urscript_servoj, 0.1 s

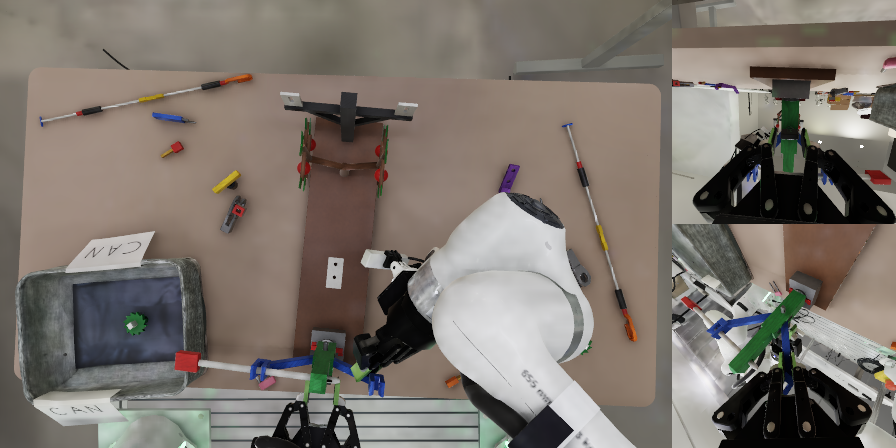R joints 33 -4 -3 -130 50 94 2, 255 -34 179, -66 52 -55, -7 -77 -64, 14. L joints -13 -60 -85 -163 37 153 59, 210 33 107, 96 -10 -25, 10 99 -2, 43. Camera 455 -8 852, 2 2 -100, -1 -100 -2
servoj([0.5738, -0.0754, -0.0491, -2.2727, 0.8801, 1.6407, 0.0332]) # right
rq_move(215) # right
servoj([-0.2191, -1.0556, -1.4839, -2.8445, 0.6475, 2.6697, 1.0311]) # left
rq_move(130) # left

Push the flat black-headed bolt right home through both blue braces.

rq_move(254) # right
servoj([-0.3103, -1.0252, -1.4615, -2.8479, 0.6169, 2.5856, 1.0591]) # left
